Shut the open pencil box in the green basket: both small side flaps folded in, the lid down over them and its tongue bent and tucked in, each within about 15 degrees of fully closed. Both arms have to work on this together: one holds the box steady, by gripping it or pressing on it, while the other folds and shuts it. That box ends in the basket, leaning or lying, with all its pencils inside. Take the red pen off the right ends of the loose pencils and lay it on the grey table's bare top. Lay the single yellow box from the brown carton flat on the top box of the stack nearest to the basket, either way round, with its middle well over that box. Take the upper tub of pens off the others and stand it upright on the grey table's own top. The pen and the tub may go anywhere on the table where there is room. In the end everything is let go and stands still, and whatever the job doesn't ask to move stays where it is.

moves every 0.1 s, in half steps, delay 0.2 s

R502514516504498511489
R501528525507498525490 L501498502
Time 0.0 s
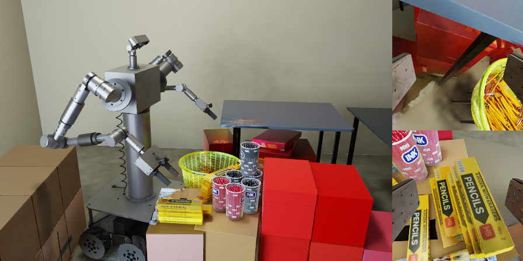C520 R470684590573563475467500406078e334661638 L527682802573563472496463407078e381639830

R507546544512496538500 L501498504
R509564561515494548500 L499496504
R512570562515492548500 L499498503
R512576557513492547500 L500498500
R509582550511494541500
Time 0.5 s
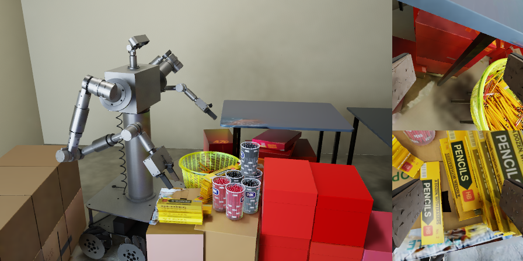C520 R471697602549586486472500404068e353672632 L527682802573563472496463407078e381639830

R508586546509494537500
R505570530505496526500
R504550518504496516500
R499526504501500508500
R501504497
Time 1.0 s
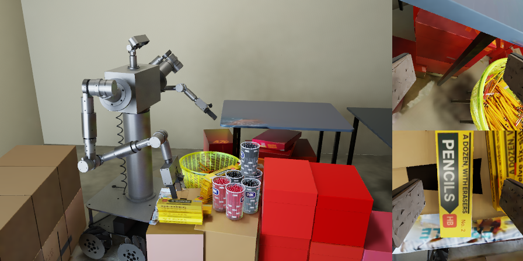C520 R473718614519598496479500402068e375679628 L527682801573563472496463407078e381639830

R501498496
R498498494
R498500494
R498500494
R500500494
R501500496
R499498496
R498498494
R500500494
R498500494
R498498494
R498500494
R500500494
R500498494
R498498494
R498500494
R499500496
R499500496
R500500494
R500498494
R498498494
R498500494
R498500494
R516502492
R533504490
R543520491500500500500
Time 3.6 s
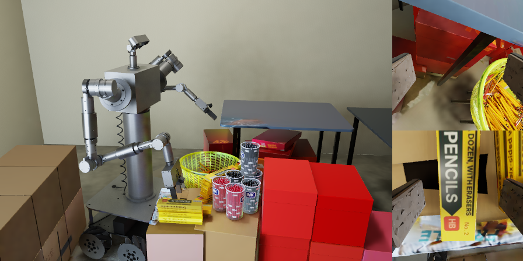C520 R473720615517598497480500402068e377679627 L527682801573563472496463407078e381639830

R545538490
R526540490
R510536492
R504526494500502500490
R500516494500502500490
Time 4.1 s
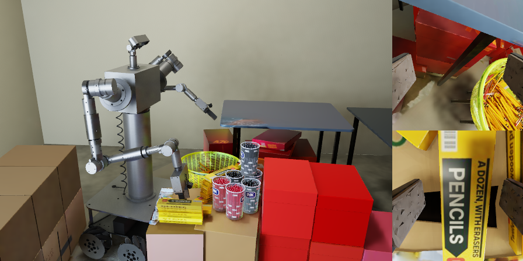C520 R483728615518598497480501402068e383679627 L527682801573563472496463407078e381639830

R500508494500502500460
R500502494500502500460
R499500496500502500460
R499498496498502501460
R498498494498502501460
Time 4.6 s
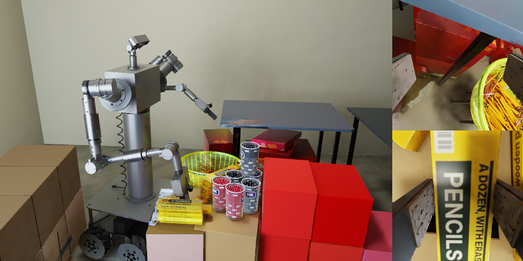C520 R483731614518598497480501402046e383679627 L527682801573563472496463407078e381639831

R500500494
R500500494
R498498494
R498498494
R498500494
R500500494
R501500496
R499498496
R498498494
R500500494
R500500494
R498498494
R498498494
R501500496
R501500496
R498500494
R498500494
R500498494
R500498494
R498500494
R498500494
R499500496
R500498494
R500498494
R498500494
R498482494 L496508484503512508500
R498462494 L494516470505524515500
R497434499501498502490 L490522436511540519500e611574632
R499408503500492500490 L483530406515554524500e665596634
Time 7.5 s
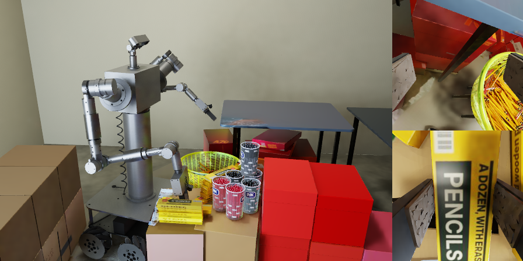C520 R482729615517598497481500402046e383679626 L526684800568567469492464407078e386643835

R500394506499488498490 L483522389519548517500
R497390510500484500490 L486510380516536509500
R507392521500478500490 L485504376515524501500
R520396533499472498490 L487496375515514495500
R542422553499466498490 L484496374511508490500
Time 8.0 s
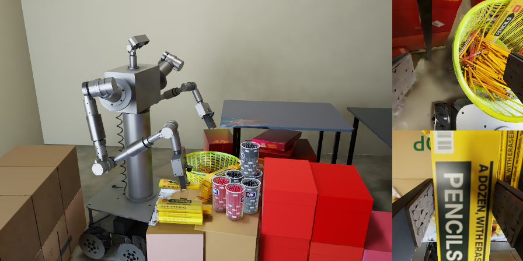C520 R482703618517599500494501400046e394679622 L521690774542581459462475411078e419665850

R559442570501464497490 L487496371509504484500
R568466577501464497490 L496510378508498480500
R575482577499464498490 L507522378506496476500
R576492581500464500490 L519540389502494471488e541514466
R579492582502464499490 L528554396500492470488e548512480
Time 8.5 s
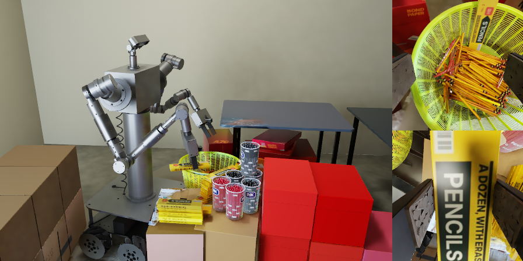C520 R495688635517598506527501404046e417674620 L519692741551579467458490410078e433675831

R576494581502464499490 L541564413497492467500
R576494581499464498490 L548574421494490466500
R558494562499474498490 L551580430493490464500
R543494544500482500490 L557580433491490463500e569510462
R523494522500490500490 L546564450494494472500e571508462
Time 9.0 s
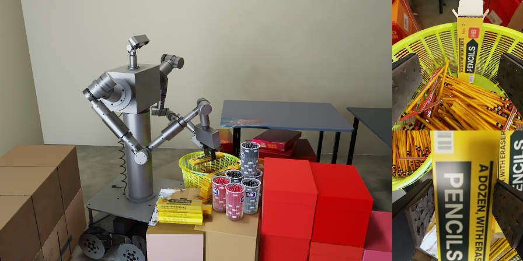C520 R515687657515598512559501419046e434667625 L528709716575559472466498406066e442678823

R506496504 L535540462499496479500
L518516479498498490500
R501498496 L504502492
R501498496
R501498497
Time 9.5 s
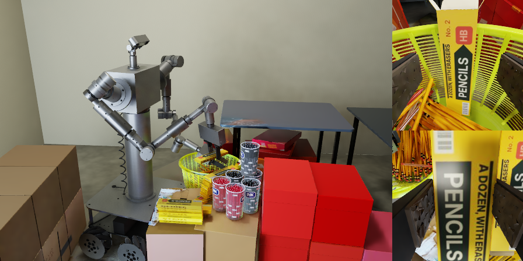C520 R520686661514598513565501424046e439664626 L537722707586543474471500404066e453679815

R501498497
R501498496
R501500496
hold
hold
R501498497
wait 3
R512506485
R523512475
R539520460503500501490
R551528446
R544534450501500502490
R535536462
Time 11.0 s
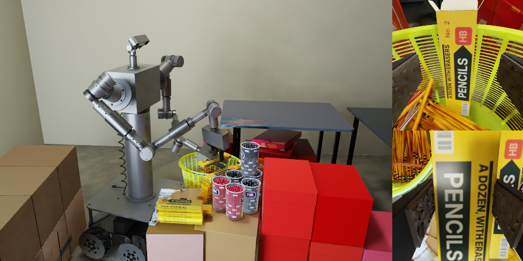C520 R525690655513598514565502424046e440663624 L537722707586543474471500404066e453679815

R522530477501502502490
R509524490
R503518497
R499514498
R500506500
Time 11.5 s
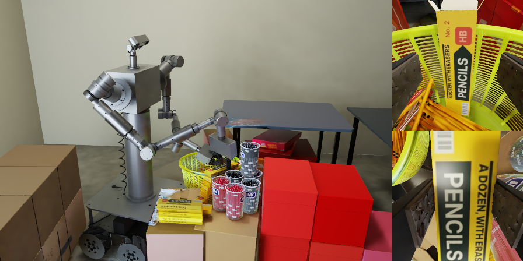C520 R532698648512598514565503424046e442661621 L537722707586543474471500404066e453679815

hold
hold
hold
R499500498500500500514 L514508497498506501500
R499500498500500500514 L526516495494512502500
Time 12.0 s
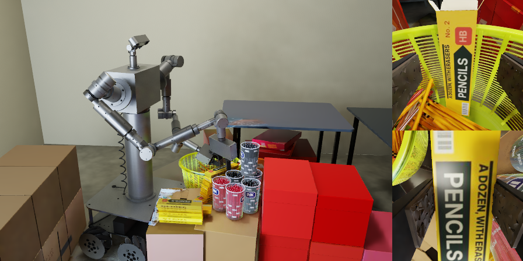C520 R532699648512598514565503424046e442661621 L537722707586543474471500404066e454679816

R500482500500500500510 L542526493492520503500
R500468500 L554534491491526503500
R500448506501492497500 L547526494494516502500
R499432515502484495500 L531516493
R497442533504468488500 L520510491500502500492
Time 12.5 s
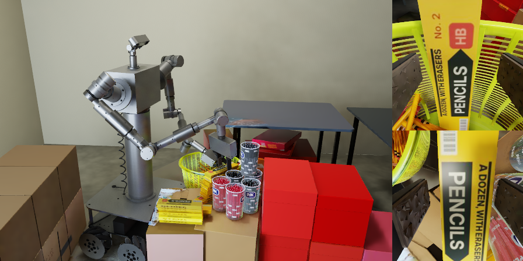C520 R531695649512598515566503425059e443660621 L546728705580543458457493410066e462679823

R494456549504452482500 L516506490498502501492
R492466554504450482500 L507504495498500501460
R492476554505450483500 L502500499500500500460
R494482543503460486500 L500498500500500500460
R494486530503472490500 L500500500500500500460
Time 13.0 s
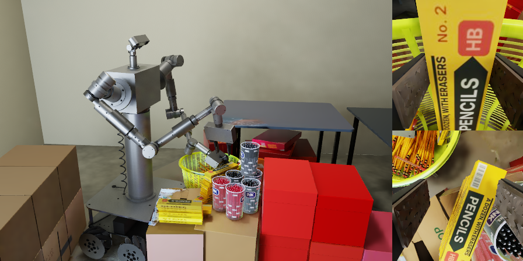C520 R530681660518595524589495455059e445659620 L550730703579543456455492411049e467678822

R497494514502488495500 L500500500500500500460
hold
hold
hold
hold
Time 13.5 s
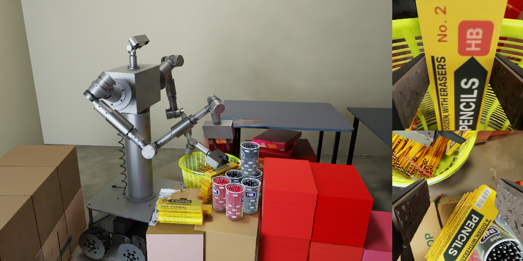C520 R529679665519594530595490470059e444659619 L550730703579543456455492411049e467678822

R499502509501488496519 L497480503499500498490
R497504516501474491519 L493460505499500496490
R495508527503460486505 L478438497505510490490
R494510536507450483500 L462422490512520485490
R493510539506446481500 L453432476523534481490
R492510537506446481500 L447446464531544480490
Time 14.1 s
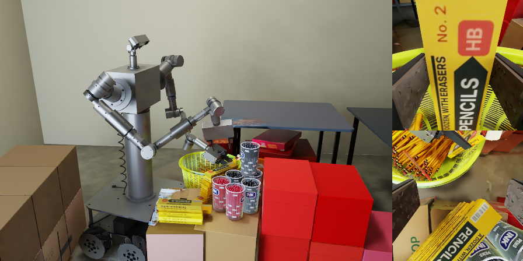C520 R529680670520591536598481494078e443660618 L547720702579539453450498414049e467678826

R494510536504446482500 L447454464533548480490
R494510536504446482500 L446456462532548478490
R494508530505458485500 L460468472527536482490
R495506521503472490500 L473474478519526489490
R498502511501486496500 L487486488509514495490e517494500
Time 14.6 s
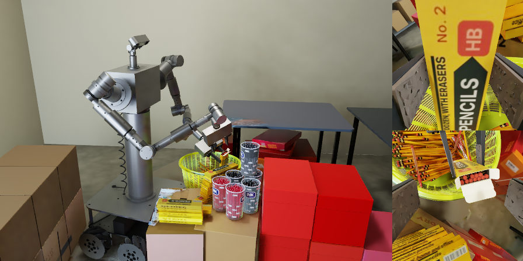C520 R527683680514586549584464540078e441661616 L533706693564542435423532445049e476675833

R501500502 L497496497e496502499
hold
hold
hold
hold
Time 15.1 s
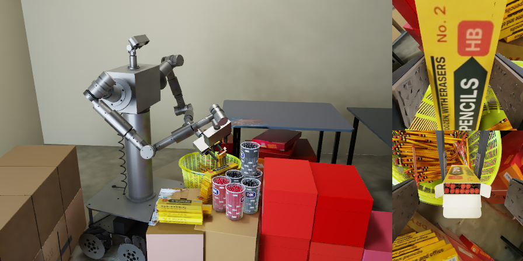C520 R526684682512585551579461548078e442661616 L530703691559543432420538454049e481674834

R502510506
R506520511
R505526515
R506530517
R504524511
R501516508
R499506504500500500460
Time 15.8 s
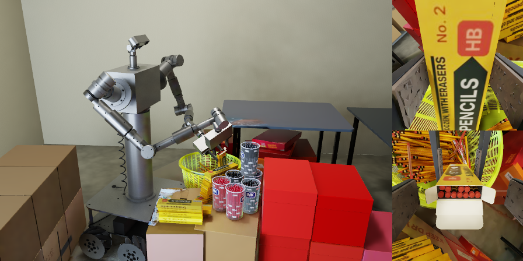C520 R528689684512585551579460547078e442661617 L530703691559543432420538454049e481674834

R500500500500502500460
R502500499500502500464
R500500500500500500483
hold
hold
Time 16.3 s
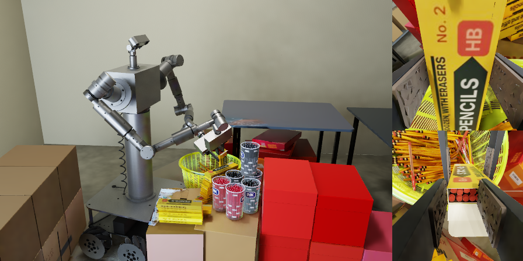C520 R528692685511586550579462547025e441662617 L531704692560544433420538453049e481674834

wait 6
R497502497
R489502493
R490496491
R492492490
R495488491
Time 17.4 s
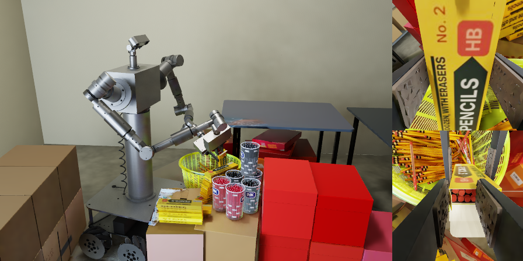C520 R526692684512586550579461548023e440663617 L531704692560544433420538454049e481674834

R499486492
R506488498500500500537
R510492503500500500537
R508496505500500500518
R505500502
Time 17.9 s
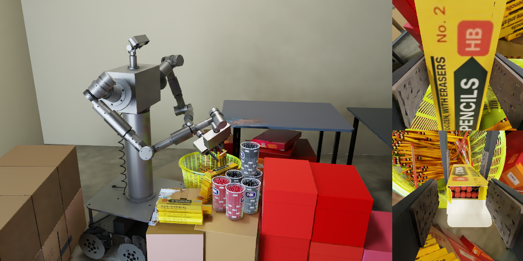C520 R527688683512585551579461547051e440662616 L530704691559544432420538454049e481674834

hold
hold
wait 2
R503508509
R506518517
R504512511501500502462
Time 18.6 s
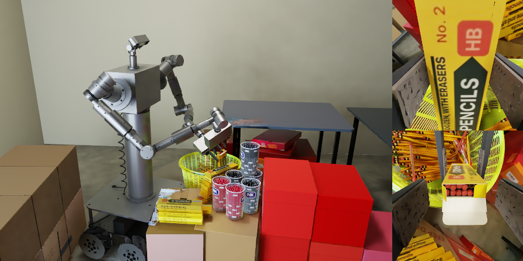C520 R528688683512585551579461547060e441661616 L530704691559544432420538454049e481674834

R501502502501500502462
R500498500500500500482
hold
hold
hold
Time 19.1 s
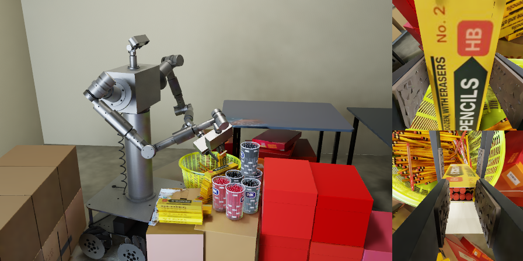C520 R529690685511585551580462547022e442661618 L530704692559544433420538454049e481674834

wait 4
R501504502
R501506504
R499506504
R499504503
R501504502
R501506504
R501506504
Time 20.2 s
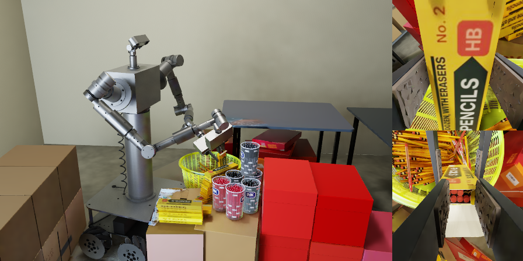C520 R529691686512585551580461546022e442661618 L530704692559544433420538454048e481674834

R501506504
R499508504
R499506503
R500500500
hold
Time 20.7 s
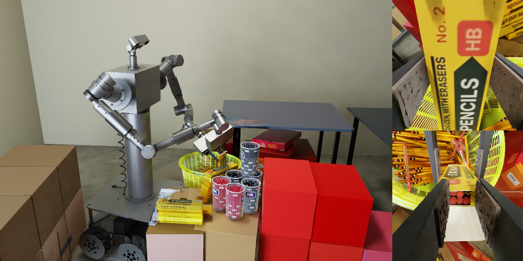C520 R529692687512585551579461546022e442661618 L531705692560544433420538454048e481674834

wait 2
R501486485
R502468470
R515476454
R528490443
R533506450
R534520458
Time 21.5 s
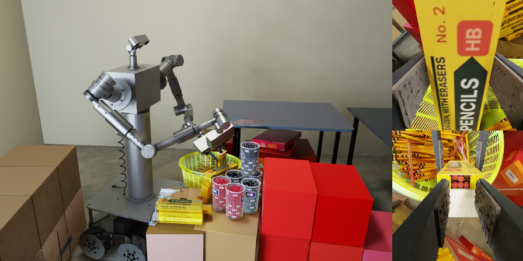C520 R531689680511585551579461547022e443660616 L530704691559544432420538454049e481674834

R521522482
R508520504
R495506517
R485494523
R485490516
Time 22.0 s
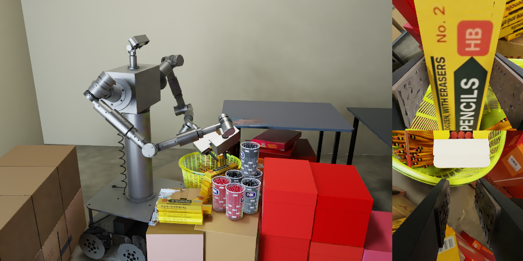C520 R537692674512585551580461546022e445658613 L530704691559544432420538454049e481674834

R489490510
R490494512
R490500514
R492502513
R492502513
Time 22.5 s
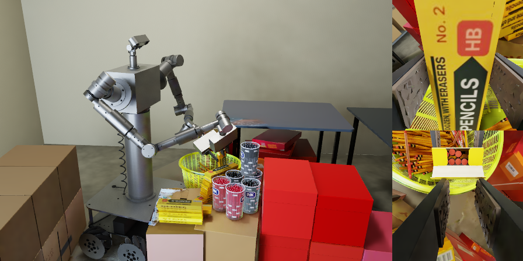C520 R534690678512585551579461546022e444659615 L530704691559544432420538454049e481674834

R495502508
hold
hold
hold
hold
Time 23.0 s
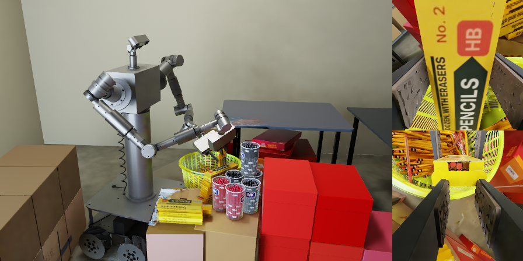C520 R532690680512585551579461547022e443660616 L530704692559544433420538454049e481674834

R502494495
R504488488
R509496484
R515508482
R511514494
R506518506
R497508514
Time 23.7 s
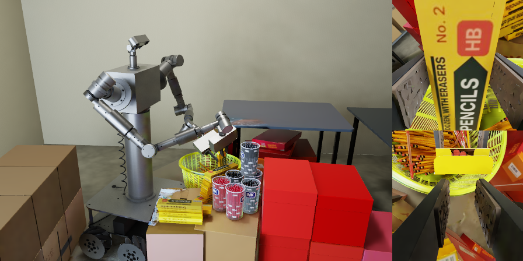C520 R533692678511585551579462547022e444659615 L530704691559544432420538454049e481674834

R488496519
R488494519
R491498516
R492502513
R494504513
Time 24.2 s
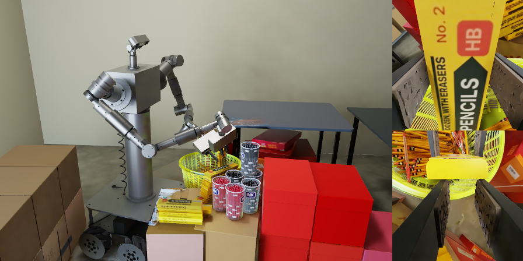C520 R533692681512585551579461546022e443660616 L530704691559544432420538454049e481674834

R498506511
R499508509
R498506507
hold
hold
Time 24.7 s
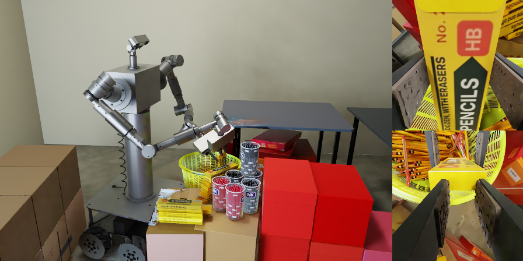C520 R532693683512585551579461547022e442661617 L530704692559544433420538454049e481674834

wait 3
R498484488
R496466478502504499500
R495464470506522500540 L512508509493490505490
R495466462512536498540 L523518517486480509490
R496474459518554496536 L533530526478468514490
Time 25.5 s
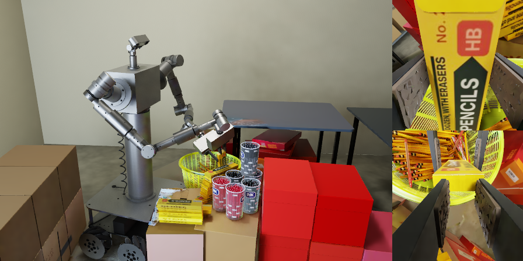C520 R530689682514585552581460543032e440662617 L531704691560543433420537452049e479674834

R495484457522568496516 L545540535471460519490
R493494458525570497500 L547544536471458519490
R494498460525572497500 L547542536471458519490
R494498460522572496500 L542548529475462518490
R494498460524572496500 L539556526479466518490
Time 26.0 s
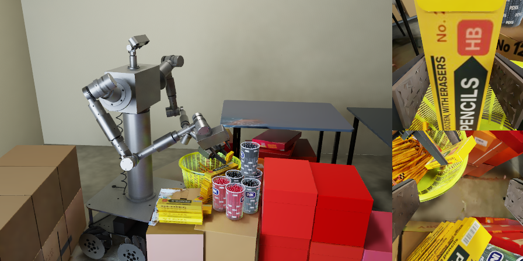C520 R530683671546574549588456484078e418673619 L542712699574538445438509422049e466677830

R496498455526570497500 L530556513490480514490
R497500450528570496500 L519556500499494509490
R505504438533568492500 L509540495
R510508428536564489500 L504526499e498500490
R521516412540548486500 L502518499
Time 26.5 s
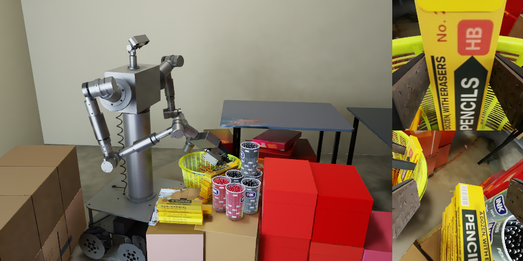C520 R530682659576561525553466422078e394679636 L550727703579543456455493411049e462679822

R530520400541534479500e463502479 L500510500
R538522395537512474500e475510401 L501506502
R542528398530490472500
R535522413522490477500
R527518435515492484500
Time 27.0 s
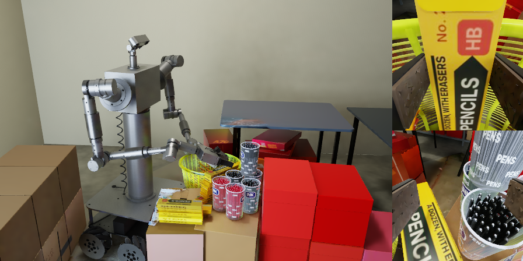C520 R538686635591538520524494403078e382679635 L550730703579543456455493411049e462679821

R516506473509494490500
R503500490
hold
hold
hold
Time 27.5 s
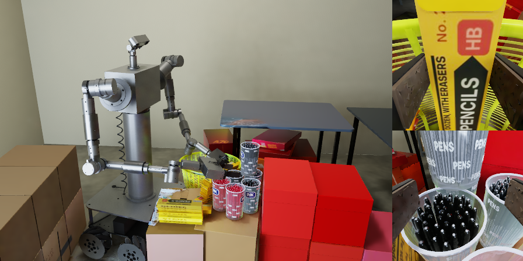C520 R543689623593526526527500404078e382679617 L550730703579542456455493411049e462679821

hold
L500500500500500500514
L500500500500500500512
L500500500500500500508
hold
hold
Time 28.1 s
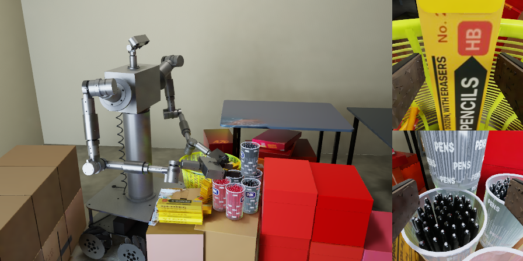C520 R543689623593526526527500404078e382679617 L550730703579542456455493411060e462679821

hold
L486492507
L471484515
L448488515501506504500
L428492513503512508500
L423516494505522515474
L423536470507532521474
